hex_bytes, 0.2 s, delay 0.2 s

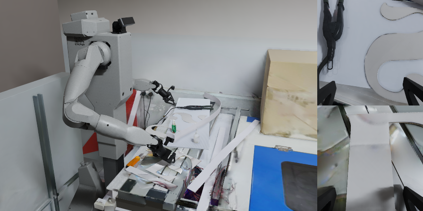R 56 877 1476, 41 77 49, 74 3 -67, 87. L 122 785 2238, 74 67 -2, -2 -1 -100, 89. Camera 890, 0 34 94, 100 0 0

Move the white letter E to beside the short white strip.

80B80F7F87EC7F38047B1800800800800800800005
